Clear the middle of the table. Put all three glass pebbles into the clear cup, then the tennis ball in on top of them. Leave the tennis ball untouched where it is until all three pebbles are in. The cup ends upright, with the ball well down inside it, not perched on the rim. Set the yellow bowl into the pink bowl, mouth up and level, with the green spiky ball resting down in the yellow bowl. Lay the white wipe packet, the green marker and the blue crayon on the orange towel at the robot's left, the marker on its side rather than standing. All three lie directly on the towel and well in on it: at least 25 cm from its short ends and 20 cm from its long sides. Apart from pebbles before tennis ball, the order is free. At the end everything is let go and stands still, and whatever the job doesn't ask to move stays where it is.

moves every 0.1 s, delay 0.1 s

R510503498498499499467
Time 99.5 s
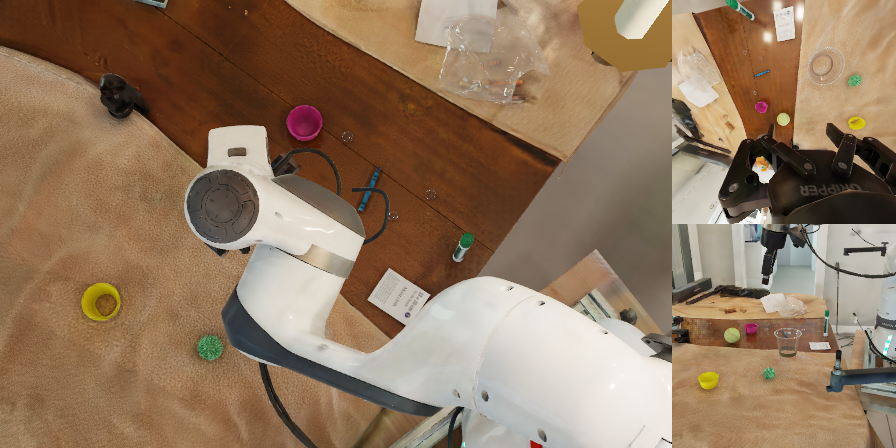C574 R476781341501595530434523429089e570683257

R519506497497499497467
R541515497489497491469
R559521497483494486480
R570524497476492481490
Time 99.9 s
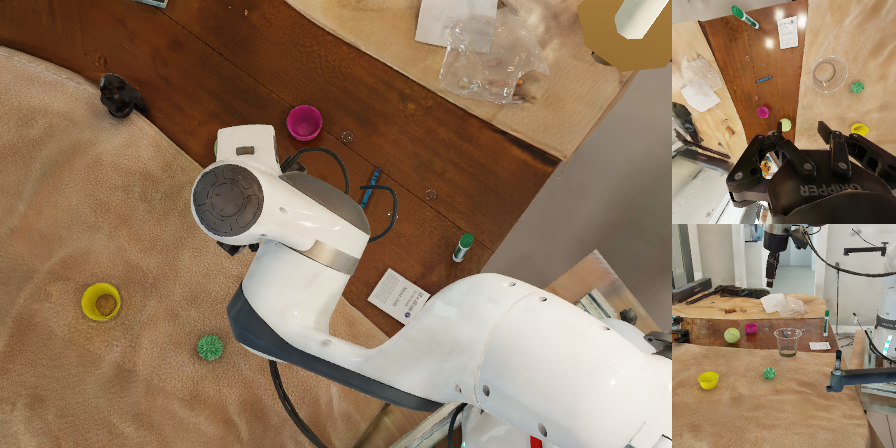C574 R485785341508597524436524427056e570682258

R572526497471491478500
R568527497469491475500
R562526499467492473500
R559525504468493471500
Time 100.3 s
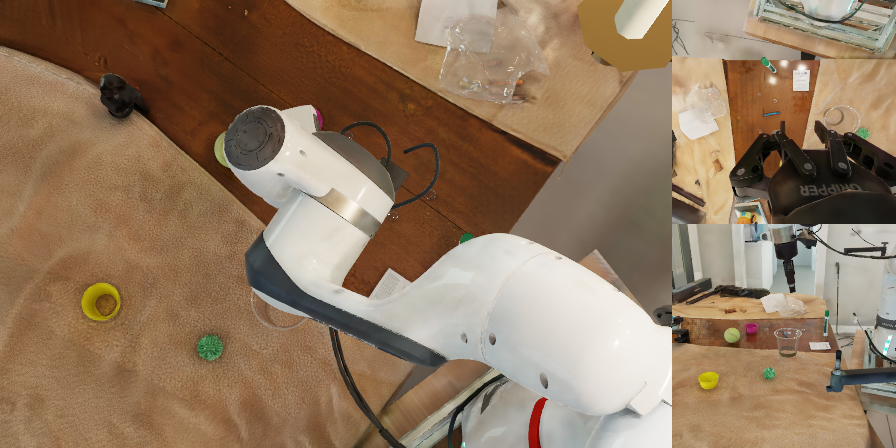C574 R506792339528596502446517418056e568682264

R558525509469494469500
R561528513471494468500
R564531515472495467500
R564536515477496471500
